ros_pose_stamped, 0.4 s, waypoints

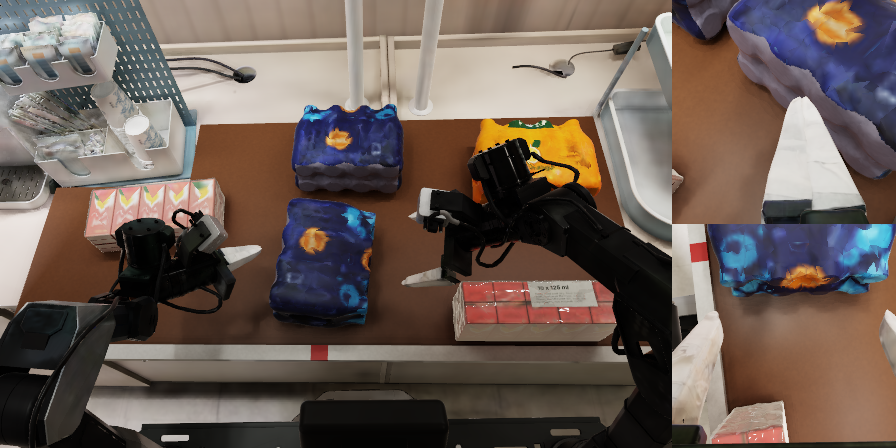R 303 -80 216, 12 70 -71, 99 -16 1, 97. L 332 181 166, 51 -72 -48, -82 -58 0, 0. Camera -23 3 908, 47 4 -88, -1 -100 -6
right_pose: {position: {x: 0.3026, y: -0.0797, z: 0.2156}, orientation: {x: -0.702, y: -0.601, z: -0.295, w: 0.243}}
right_gripper: {position: 0.0968}
left_pose: {position: {x: 0.3316, y: 0.1809, z: 0.1664}, orientation: {x: 0.763, y: -0.394, z: 0.454, w: 0.236}}
left_gripper: {position: 0.0000}

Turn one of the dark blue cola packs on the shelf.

right_pose: {position: {x: 0.3083, y: -0.0629, z: 0.2137}, orientation: {x: -0.690, y: -0.599, z: -0.307, w: 0.267}}
right_gripper: {position: 0.0975}
left_pose: {position: {x: 0.3320, y: 0.1809, z: 0.1670}, orientation: {x: 0.763, y: -0.394, z: 0.454, w: 0.236}}
